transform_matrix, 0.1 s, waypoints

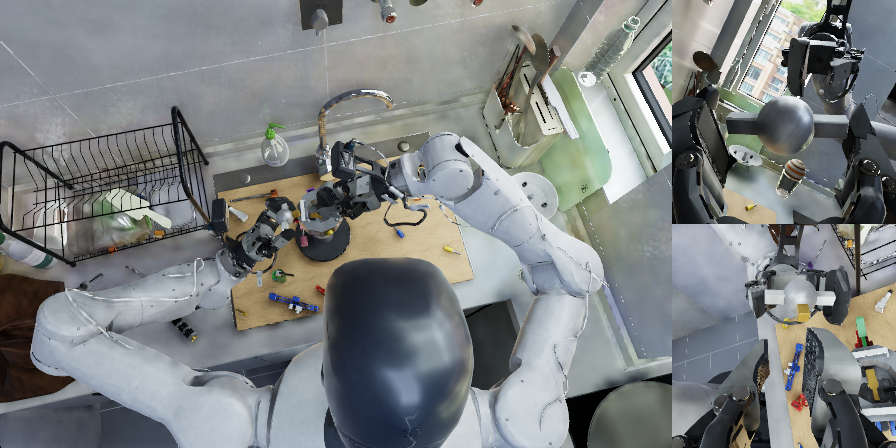R 374 89 399, -18 91 -38, 94 4 -34, 23. L 369 156 353, 44 -72 53, -86 -18 48, 79. Camera 50 48 1243, 32 1 -95, 1 -100 -1
right matrix: 0.295 0.939 -0.177 0.374 0.419 0.039 0.907 0.089 0.859 -0.341 -0.382 0.399; gripper: 0.023
left matrix: 0.252 -0.860 0.444 0.369 0.667 -0.178 -0.723 0.156 0.701 0.479 0.529 0.353; gripper: 0.079

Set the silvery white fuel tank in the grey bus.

right matrix: 0.637 0.758 -0.139 0.404 0.258 -0.041 0.965 0.085 0.726 -0.651 -0.222 0.360; gripper: 0.024
left matrix: 0.367 -0.698 0.615 0.389 0.824 -0.062 -0.563 0.150 0.431 0.713 0.553 0.335; gripper: 0.037
